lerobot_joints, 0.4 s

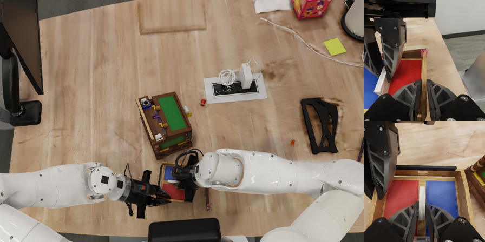R joints -26 -39 -2 -128 58 53 3, 270 6 89, 9 49 -87, 98 -18 0, 8. L joints 157 35 -111 -124 -51 -11 -20, 215 48 95, -14 -76 -64, -98 18 0, 6. Camera 16 -1 1169, 40 -2 -91, -7 -100 -1
{"right_j1.pos": -25.5, "right_j2.pos": -39.1, "right_j3.pos": -2.2, "right_j4.pos": -128.3, "right_j5.pos": 58.4, "right_j6.pos": 52.8, "right_j7.pos": 3.0, "right_grip.pos": 10, "left_j1.pos": 156.5, "left_j2.pos": 35.1, "left_j3.pos": -111.4, "left_j4.pos": -124.3, "left_j5.pos": -51.4, "left_j6.pos": -10.9, "left_j7.pos": -19.8, "left_grip.pos": 7}

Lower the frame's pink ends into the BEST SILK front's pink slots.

{"right_j1.pos": -25.1, "right_j2.pos": -40.7, "right_j3.pos": -2.5, "right_j4.pos": -127.6, "right_j5.pos": 59.5, "right_j6.pos": 53.4, "right_j7.pos": 1.9, "right_grip.pos": 0, "left_j1.pos": 156.5, "left_j2.pos": 35.1, "left_j3.pos": -111.4, "left_j4.pos": -124.2, "left_j5.pos": -51.4, "left_j6.pos": -10.7, "left_j7.pos": -19.8, "left_grip.pos": 0}
